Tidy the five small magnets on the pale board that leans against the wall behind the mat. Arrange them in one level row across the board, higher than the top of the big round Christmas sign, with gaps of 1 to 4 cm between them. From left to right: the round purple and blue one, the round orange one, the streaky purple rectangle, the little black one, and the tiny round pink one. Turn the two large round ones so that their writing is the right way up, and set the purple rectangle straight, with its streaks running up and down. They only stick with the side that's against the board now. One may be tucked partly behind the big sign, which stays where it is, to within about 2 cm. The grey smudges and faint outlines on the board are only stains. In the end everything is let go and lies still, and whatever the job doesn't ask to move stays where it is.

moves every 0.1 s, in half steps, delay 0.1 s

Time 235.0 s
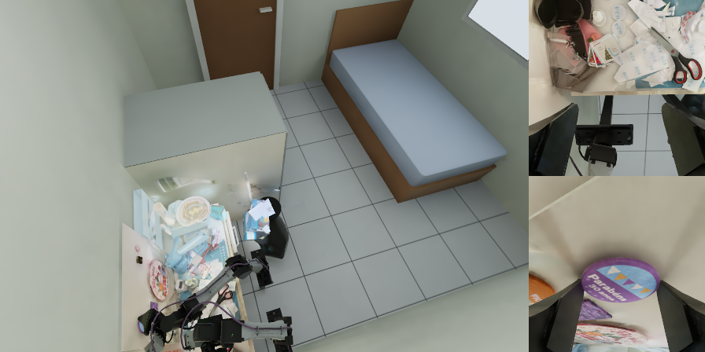C558 R368818256407526473464416540075 L446818245453587487474500596087

R494464504496498510490
R494464504496498510490
R494466504496498510490
R496470504496500508490
R498486504
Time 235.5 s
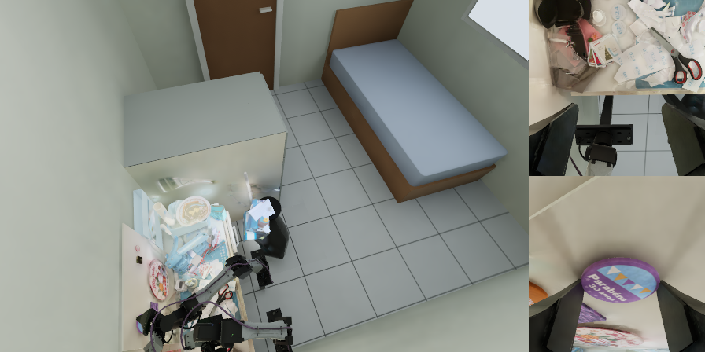C558 R367814256406523473467415541075 L446818245453587487474500596087

R502494502
R502496502
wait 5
R500500500
R498500498
R498500498500498500514
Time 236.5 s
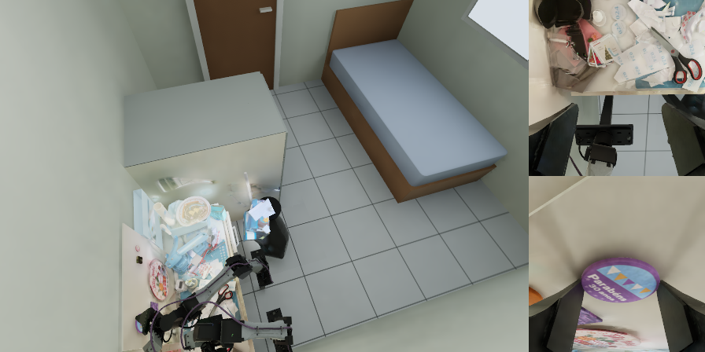C558 R367813256406522473468415541075 L446818245453587487474500596087

R498500498500498500513
R498502500500500500512
hold
hold
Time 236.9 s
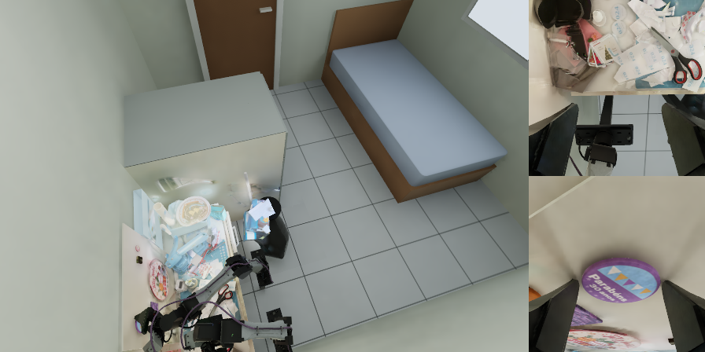C558 R367813256406522473468415541086 L446818245453587487474500596087

hold
R500498502
R502496502
R506494502
R510494504
R516494507
R522492507
R540488512
R557486517
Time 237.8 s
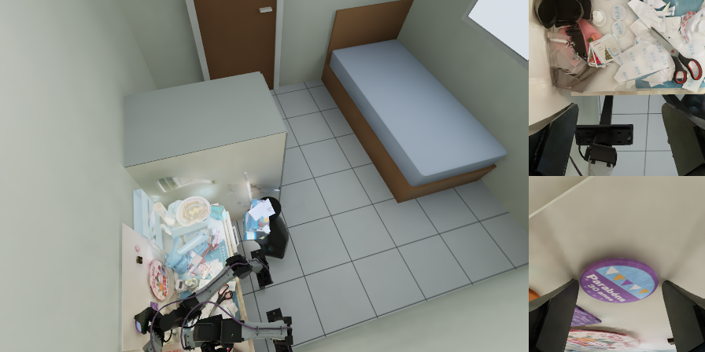C558 R367812256406521472468415542086 L446818245453587487474500596087

R563516513500502498500
R562548499498502498500
R552574490
R541588486494506498500
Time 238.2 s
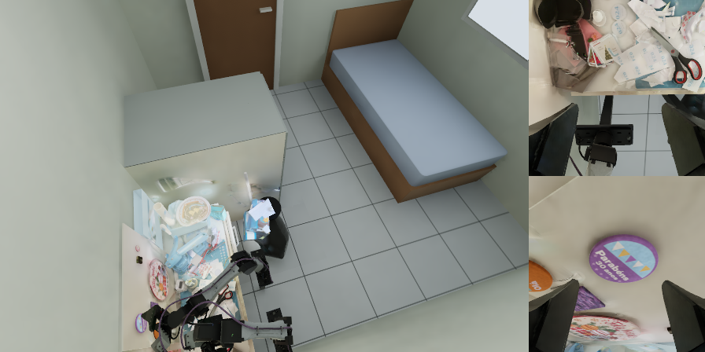C558 R374812257407521471468415541086 L446818245453587487474500596087

R535584488492508500500
R533572489488508501500
R526550493488508503500
R524552491488508503500
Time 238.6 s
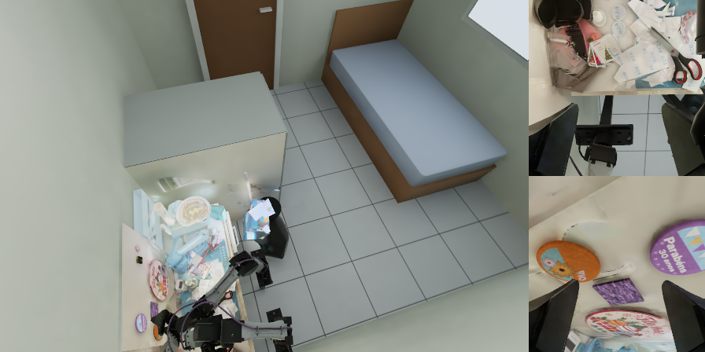C558 R380829254408525470464416540086 L446818245453587487474500596087

R522554491488510503500
R524564491492508502500
R520562493494508500500
R508562492496508498500
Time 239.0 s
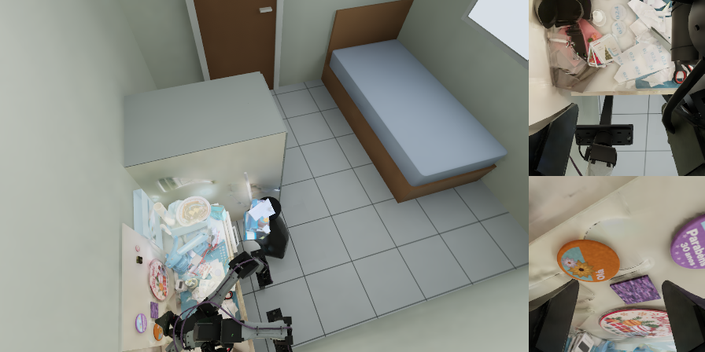C558 R382834252407521470467417545086 L446818245453587487474500596087

R498562492498508496500
R496564494500506496500
R498562494502506494500
R500552498502506496500
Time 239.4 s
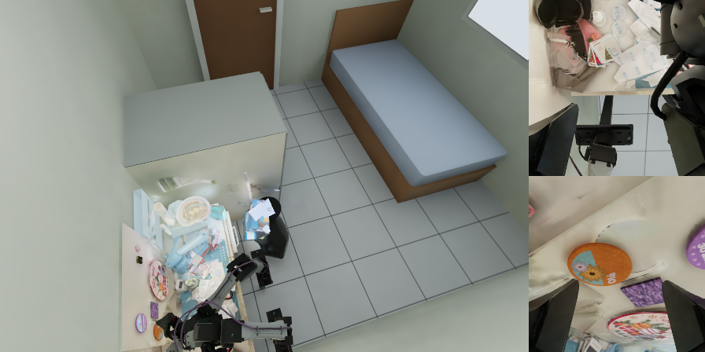C558 R381837250407520470468418547086 L446818245453587487474500596087

R498548498502506496500
R494544500502506496500
R490542500502506494500
R488538499502506496500
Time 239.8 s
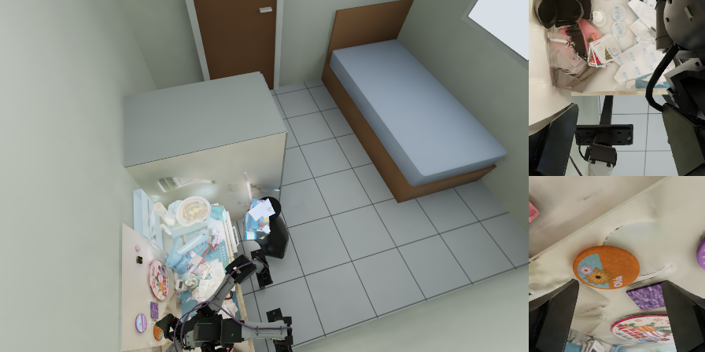C558 R381840250407520470467418547086 L446818245453587487474500596087

R492530498502504496500
R494524500
R496522502
R496522502500506498500
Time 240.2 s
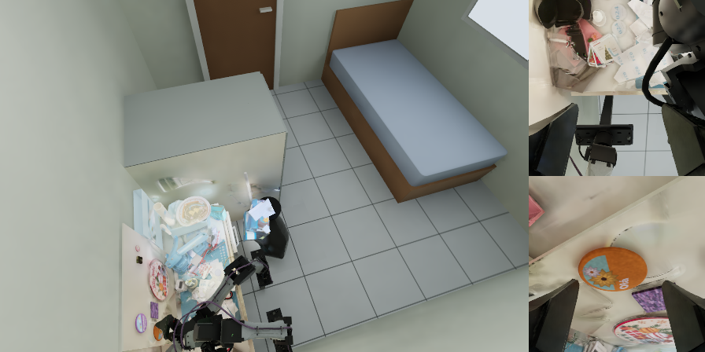C558 R380841249407521470467418546086 L446818245453587487474500596087

R496524502502506496500
R496524502502506496500
R498522502
R500514506
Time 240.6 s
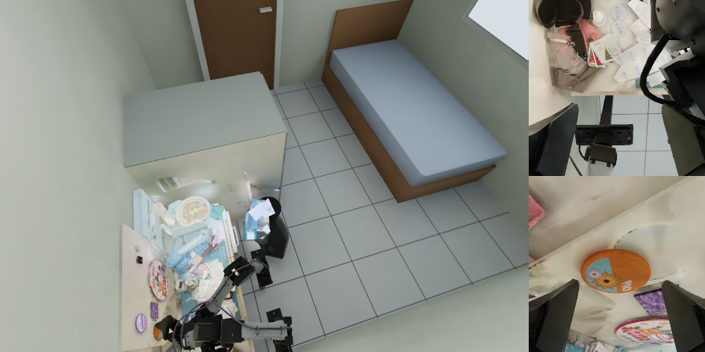C558 R379842248407521470467418546086 L446818245453587487474500596087

R502508504
R502504504
R502504502
R502504500
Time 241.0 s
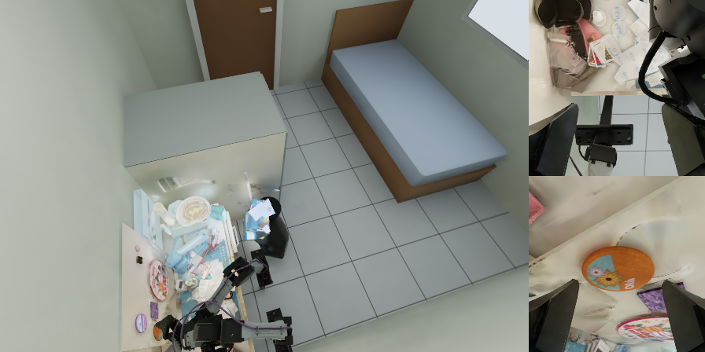C558 R379843249406522472467418547086 L446818245453587487474500596087

R502504498
R502504498
R502504500
R502504500
R502504500
R502504500
hold
R496506498
R490506496
R486506493
R486502493
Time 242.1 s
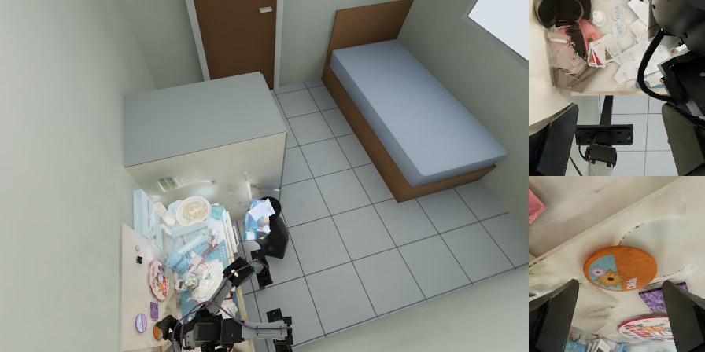C558 R379844249406522473467418547086 L446818245453587487474500596087

R484496493
R482494495
R484494497
R490496500
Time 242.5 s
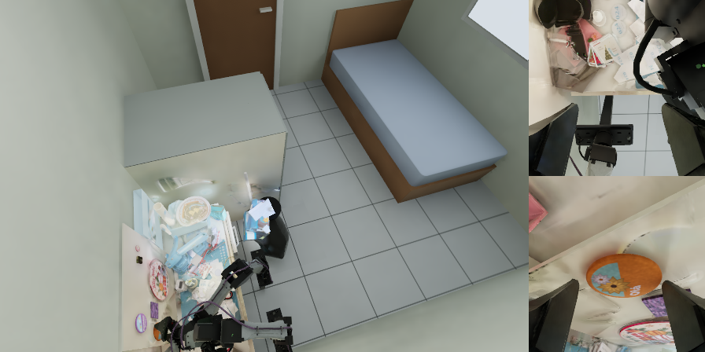C558 R378845248406522473467418547086 L446818245453587487474500596087

R494496500
R494496500
R494496500
R494496500
R494496500
R496496498
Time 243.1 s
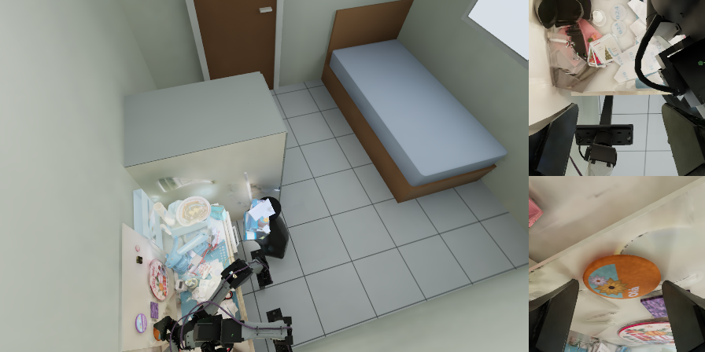C558 R376845249406522474467418547086 L446818245453587487474500596087

R498498496
R500500496
R500502496
hold
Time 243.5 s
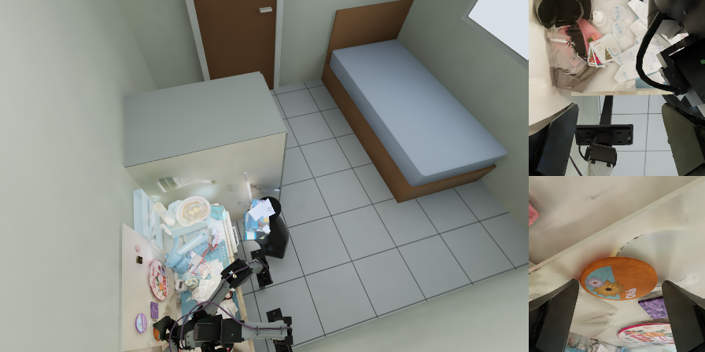C558 R376844248406522474467418547086 L446818245453587487474500596087

hold
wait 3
R498500500
R494500498
R496500500
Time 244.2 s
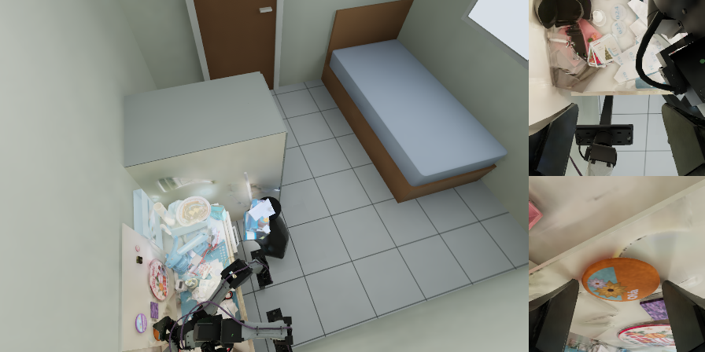C558 R376845248406522473467418547086 L446818245453587487474500596087

hold
R496500500498498502460
R496500500498498502460
R498502498498498500460
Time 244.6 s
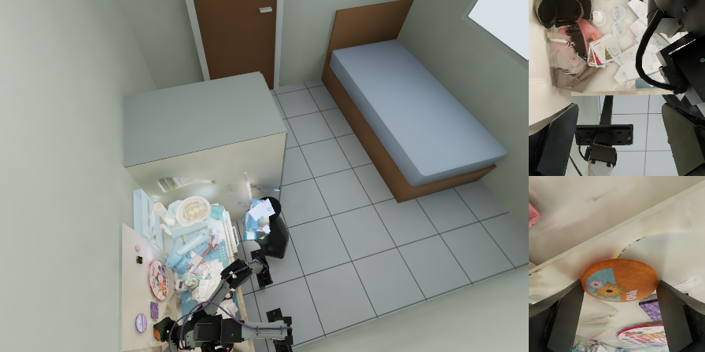C558 R376845248406522473467418547074 L446818245453587487474500596087

R498502498498498500460
R498502498498498500460
R498494500
R500488500496498502490
R500480502496498504490
R502470502494498506490
R516466507490500504490
R530462509488500503490
R537456520472502499490
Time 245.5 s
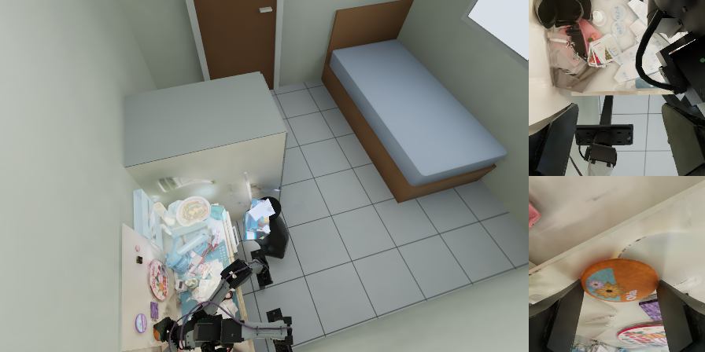C558 R376845248406522473467418547074 L446818245453587487474500596087

R543446528458506494490
R534430536444512491490
R522428541438514489490
R512444545441514487490
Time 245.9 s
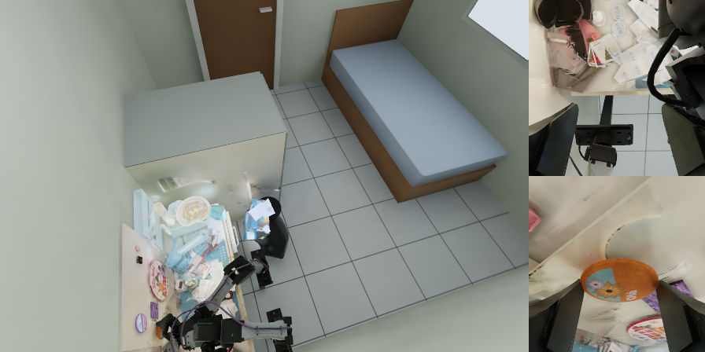C558 R379842249407521471465426557074 L446818245453587487474500596087

R508460542443514483490
R510470537443512481490
R513466533441510481490
R513458531439510483490
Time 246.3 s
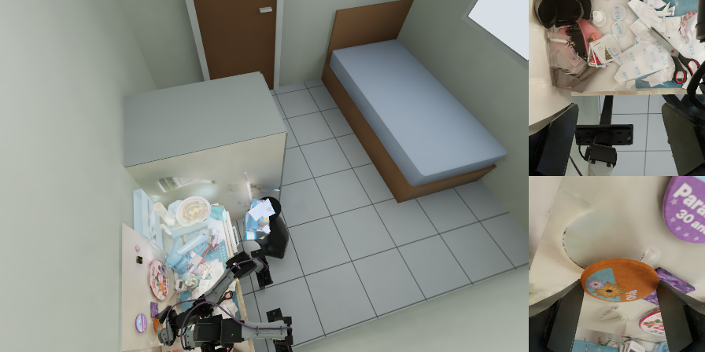C558 R376836256406520472466449579074 L446818245453587487474500596087

R513452531439512483490
R513450529439512485490
R513448527439512485490
R511444525437512485490
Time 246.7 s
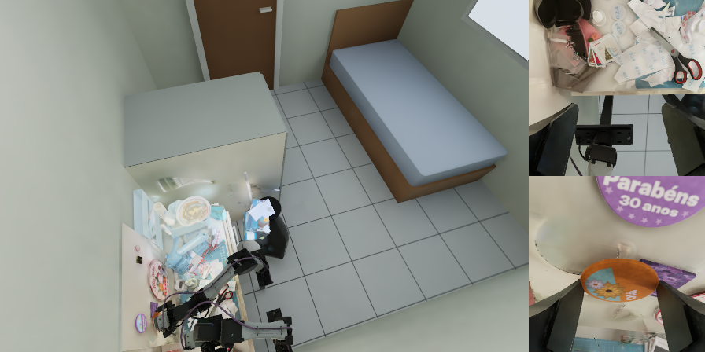C558 R375835260406521472467475591074 L446818245453587487474500596087

R511440525437512487490
R511436523436512489490
R511430523434512489490
R511428521434512489490
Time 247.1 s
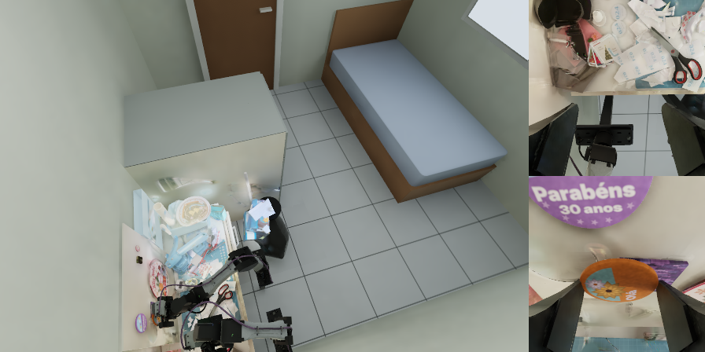C558 R373834265407523473473502596075 L446818245453587487474500596087

R509428522434512491490
R509428520436512491490
R511430521436512491490
R511430521436512489490
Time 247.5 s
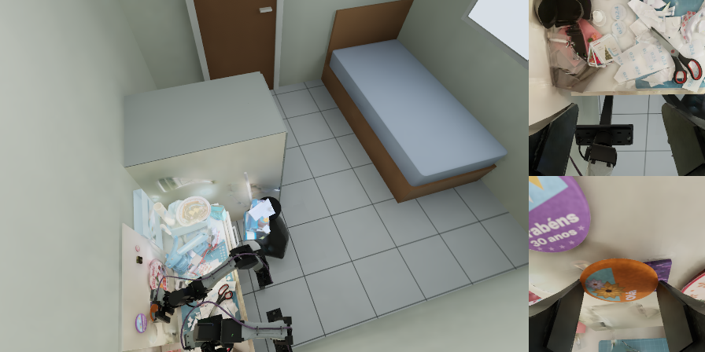C558 R371831269407523473481530593075 L446818245453587487474500596087

R511428521436512491490
R511426521434512491490
R511426521436512491490
R511426519436512491490
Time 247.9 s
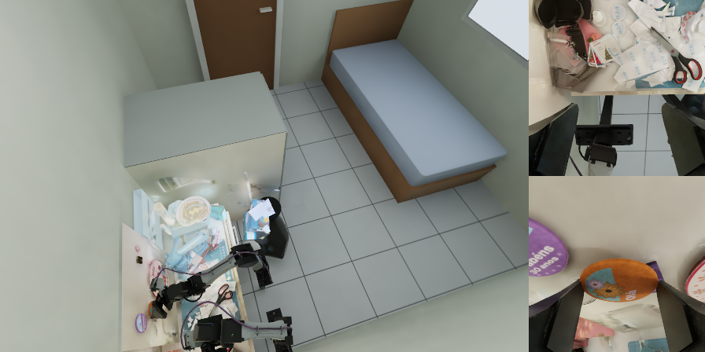C558 R369829272407523473490556582075 L446818245453587487474500596087

R511426519436514491490
R511424519436514491490
R511422521436514491490
R511422523436514493490
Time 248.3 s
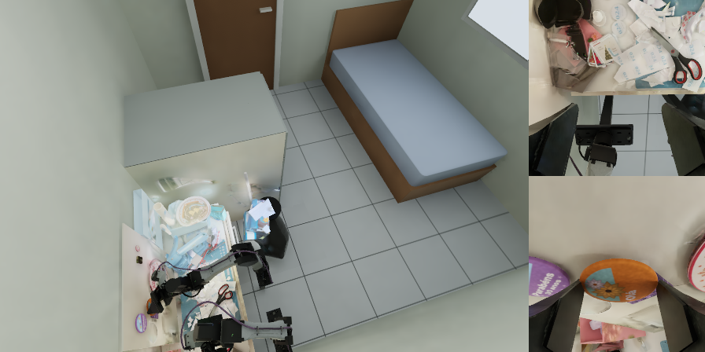C558 R367826276407524474501576565075 L446818245453587487474500596087

R511422525436514493490
R511422525436512493490
R511422525436512491490
R509422524436512491490
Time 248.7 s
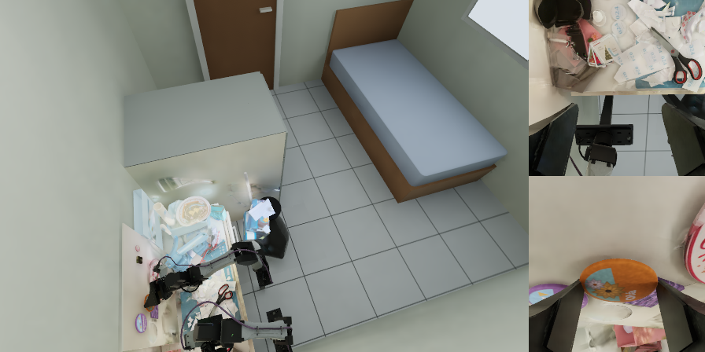C558 R365823281406524474512590541075 L446818245453587487474500596087

R509420524438512491490
R503422520440512493490
R499428516446512496490
R498436510454510496490
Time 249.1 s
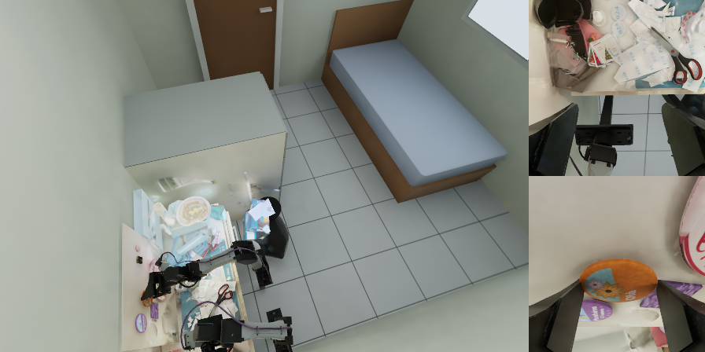C558 R363819285406524474520597515075 L446818245453587487474500596087

R498450502468506499490
R494464498480504499490
R492480494486504499490
R492490494492504498490
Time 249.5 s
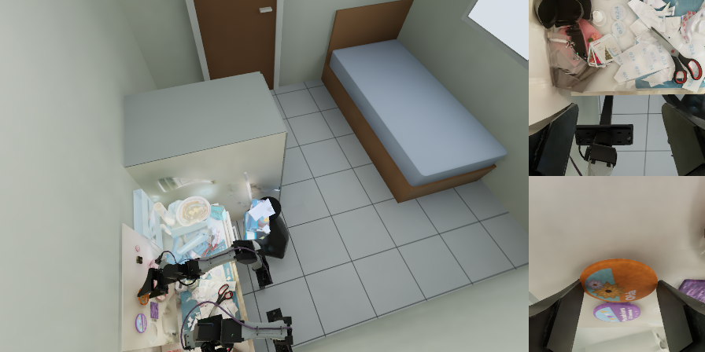C558 R361813286406520473521598500075 L446818245453587487474500596087

R492494494494504498490
R490488496
R496484496
R500484496
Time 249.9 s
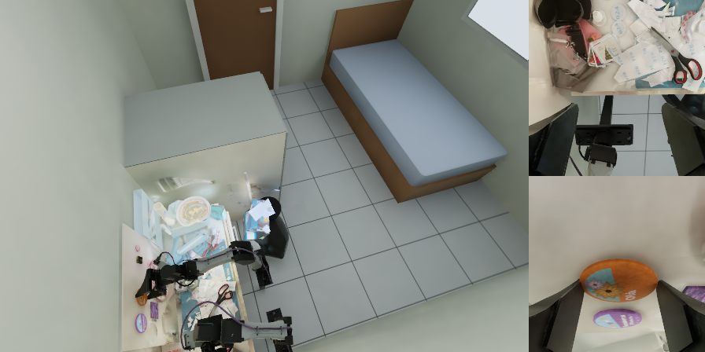C558 R359815285406521473522597499075 L446818245453587487474500596087

R502484498
R502484498
R502484498
R502484498
R502484498
R502488500
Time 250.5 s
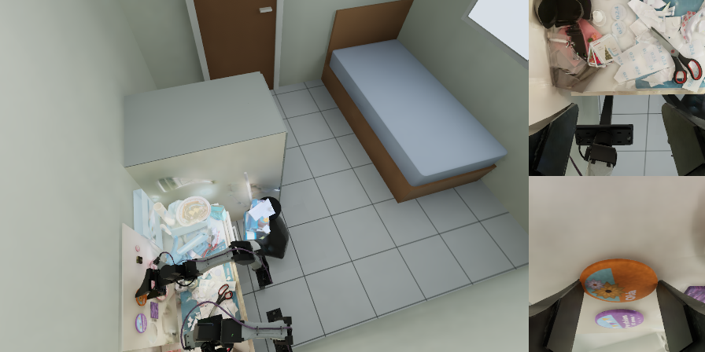C558 R359814285406521473522597498075 L446818245453587487474500596087

R502494502
R502498502
R504496500
R504496500
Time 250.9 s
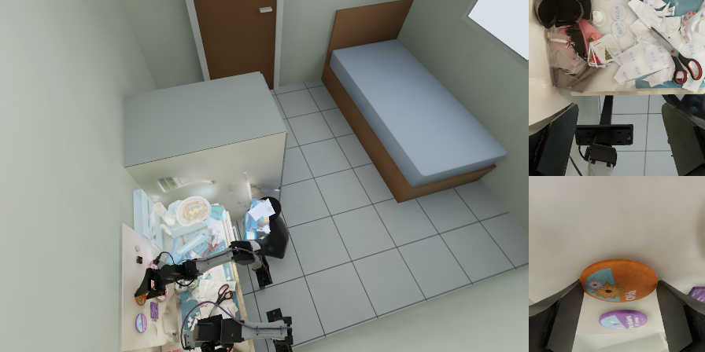C558 R359813286406520474522597497075 L446818245453587487474500596087

R504498500
R504498500
R504496500
hold
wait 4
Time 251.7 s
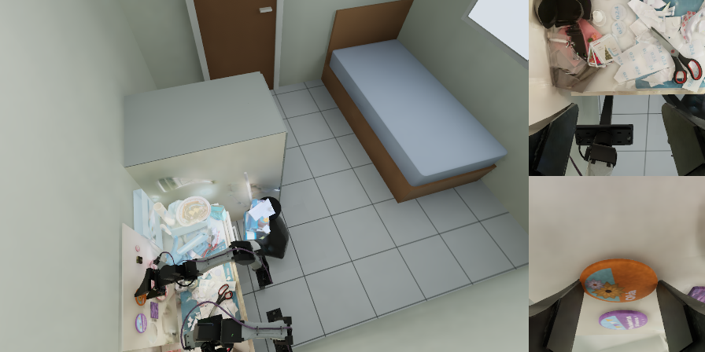C558 R359813286405521475522597497075 L446818245453587487474500596087

R500496498
R496496496
R496496496500498500514
R496494496500498500510
R496496496500498502508
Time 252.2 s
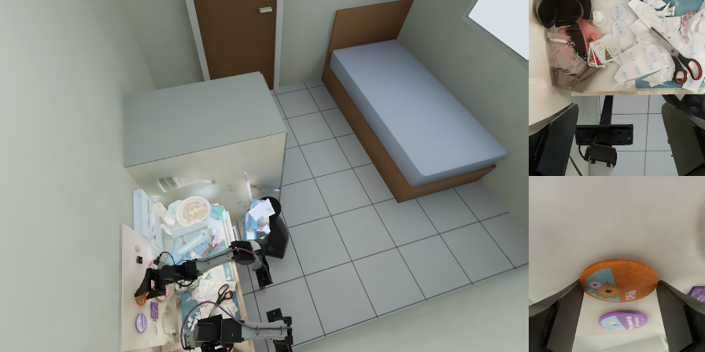C558 R359813286405521475523597497080 L446818245453587487474500596087

R496496496
R496498498
R496498498
R498496500
R502492500
R504490500
R508490502
R514488505
R520486505
R538482510
R551484512
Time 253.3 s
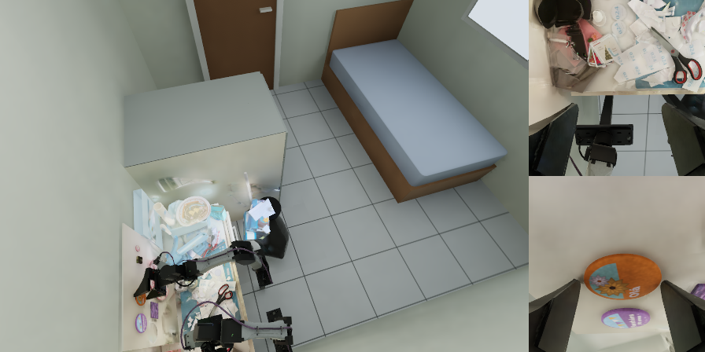C558 R360811286405520475521598497084 L446818245453587487474500596087

R558520503
R557558489
R543576482
R531580477
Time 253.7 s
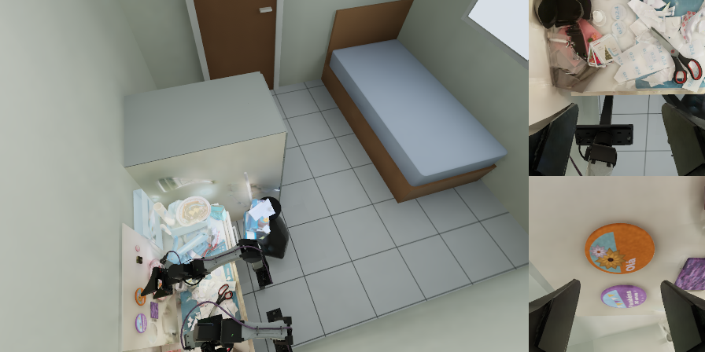C558 R368813285406521474522597497084 L446818245453587487474500596087

R525566479
R527562477498504508500
R519536485496504510500
R515528489496504510500
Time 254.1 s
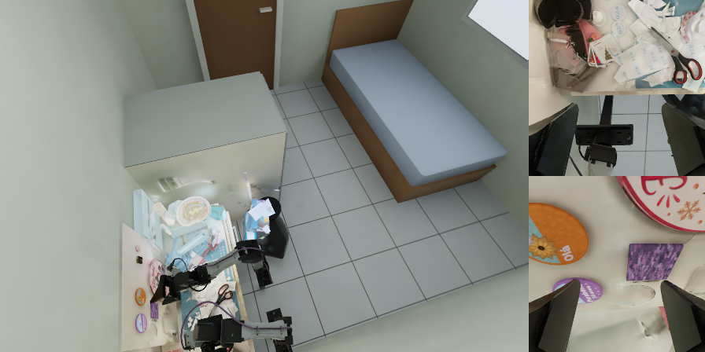C558 R373828280407525473526596500084 L446818245453587487474500596087

R508526492493504512500
R510538490496504508500
R510540490496502504500
R496536492
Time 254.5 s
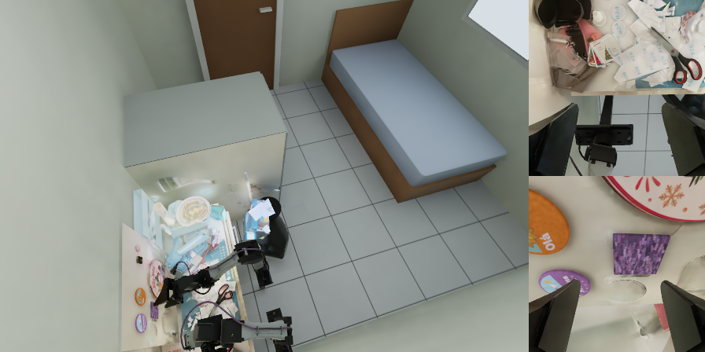C558 R376831278406521473522597499084 L446818245453587487474500596087

R488538493
R484546493
R484548491
R490538494
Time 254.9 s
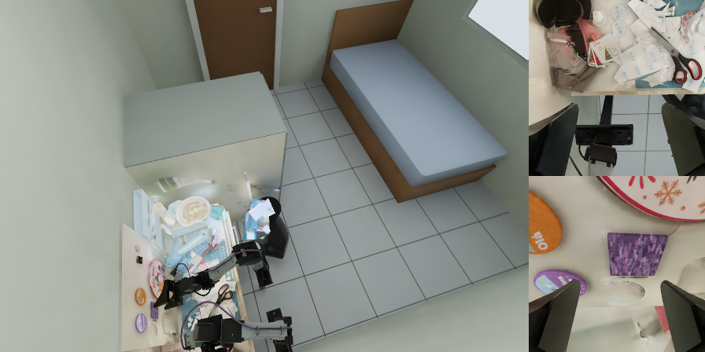C558 R375833276406520474521598498084 L446818245453587487474500596087

R488530495
R484524497
R478524495
R478522495
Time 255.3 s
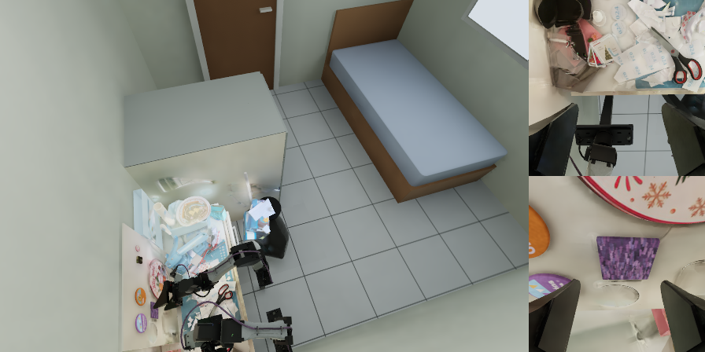C558 R374836276406521474522598498084 L446818245453587487474500596087

R482512497
R488506499
R490506502
R490506502
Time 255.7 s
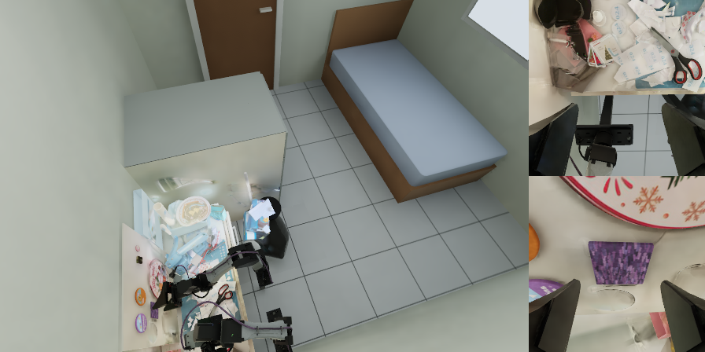C558 R372837275406521474522597498084 L446818245453587487474500596087

R490506502
R494504502
hold
hold
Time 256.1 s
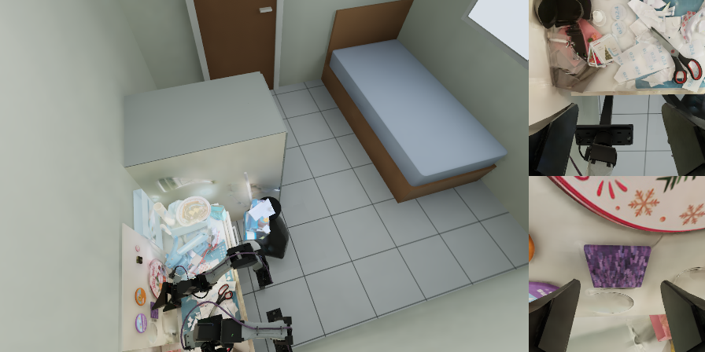C558 R371838275406521474522598497084 L446818245453587487474500596087

hold
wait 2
R494502500
R488500499500502500500
R486500499
